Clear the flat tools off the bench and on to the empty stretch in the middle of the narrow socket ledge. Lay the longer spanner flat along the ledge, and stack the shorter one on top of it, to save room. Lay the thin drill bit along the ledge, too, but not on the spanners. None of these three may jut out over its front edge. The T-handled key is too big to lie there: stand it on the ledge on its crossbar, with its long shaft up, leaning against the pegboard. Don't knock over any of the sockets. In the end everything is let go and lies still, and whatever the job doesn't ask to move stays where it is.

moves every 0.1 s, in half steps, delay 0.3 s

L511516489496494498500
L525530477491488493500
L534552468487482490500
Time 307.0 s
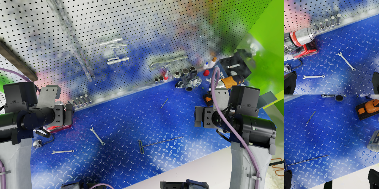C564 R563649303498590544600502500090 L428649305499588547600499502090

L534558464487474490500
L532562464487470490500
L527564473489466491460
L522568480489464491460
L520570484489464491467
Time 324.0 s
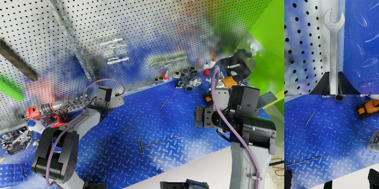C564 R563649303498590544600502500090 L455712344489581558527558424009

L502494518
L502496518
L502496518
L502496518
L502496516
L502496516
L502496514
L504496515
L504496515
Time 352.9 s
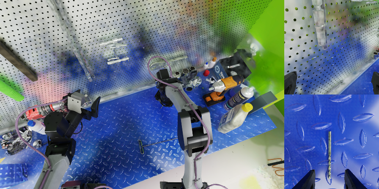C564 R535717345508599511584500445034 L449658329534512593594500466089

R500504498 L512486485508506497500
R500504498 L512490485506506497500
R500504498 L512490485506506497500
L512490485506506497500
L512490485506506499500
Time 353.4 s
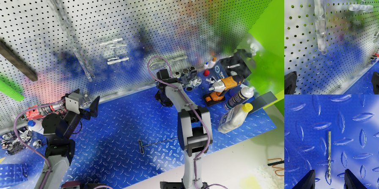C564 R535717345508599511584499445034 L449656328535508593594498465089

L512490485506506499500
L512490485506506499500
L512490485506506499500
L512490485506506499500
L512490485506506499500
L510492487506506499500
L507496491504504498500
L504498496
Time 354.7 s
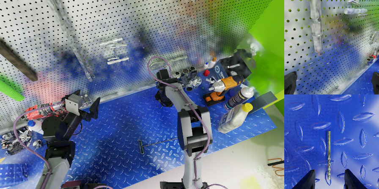C564 R535718345508599511584499445034 L450655327537506593593498463089

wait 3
R500506496
R501510490
R501510490
R501512494
R500510504504502498500
R499510506
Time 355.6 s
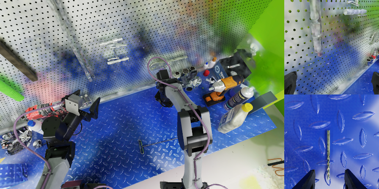C564 R535719344508599509584498446034 L450655326538505593593498462089

R500516504
R502520504
R502520504
R501520506
R501518506
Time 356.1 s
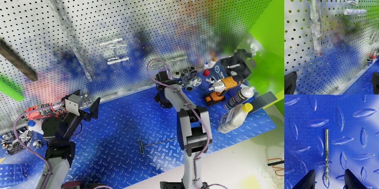C564 R535721344509599511584498446034 L450655326538505593593498462089

R501516506
R501516508
R501518508
R501516508
R501516510
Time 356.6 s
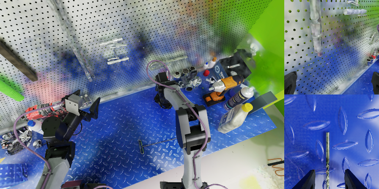C564 R535724345509599510584498446034 L450655326538505593593498462089

R501516510
R500500500500500500500
R500500500
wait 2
R500500502502500500466
R500500502502500500466
R500500502502500500486
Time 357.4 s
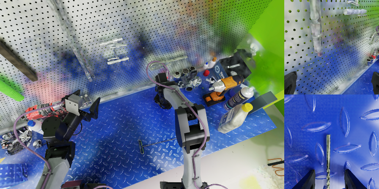C564 R535725345509599510584497446034 L450655326538505593593498462089

hold
hold
hold
hold
hold
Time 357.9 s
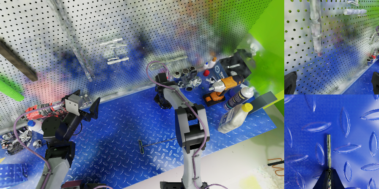C564 R535725345509599510584498446003 L450655326538505593593498462089

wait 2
R498486500502504502498
R498470500506508503498
R487448505515518508498
R479424510527528513498
R463408522536534518498
R451396537542538521498
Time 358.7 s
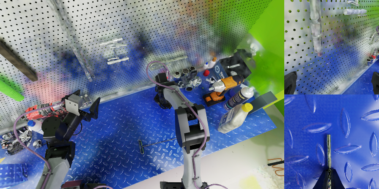C564 R535725344509599511583498444003 L450655326538505593593498462089

R440404547544540523498
R436418547541542525498
R434434545539542527498
R436440547539542529498
R435442555541542531498
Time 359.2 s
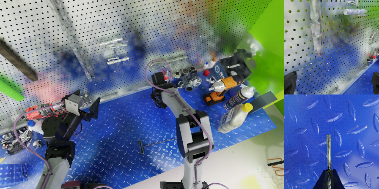C564 R526714347504596527570517430003 L450655326538505593593498462089

R433442561542542533498
R434450565544540533498
R440460562540536533498
R456470553533530528498
R470482551526524521498
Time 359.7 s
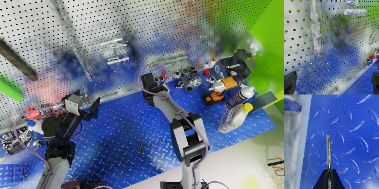C564 R514710353499591542551537423003 L450655326538505593593498462089

R479494546518518516498
R481506542513514512498
R481502538511510509498
R479490540513506508498
R477478542515506508498
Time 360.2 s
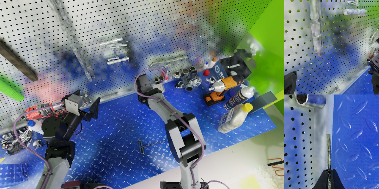C564 R507710359495583555534553422003 L450655326538505593593498462089

R479476542515506508498
R479480540515506508498
R482484536513504508498
R486482533511504507498
R489478529509502505498
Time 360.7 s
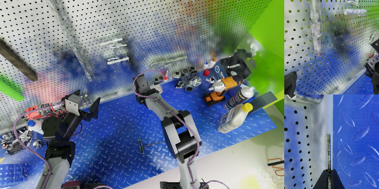C564 R505712362495582557530555423003 L450655326538505593593498462089

R489474527509502505498
R491474527509502505498
R491476525509502505498
R491478523509502505498
R491478523510502503498
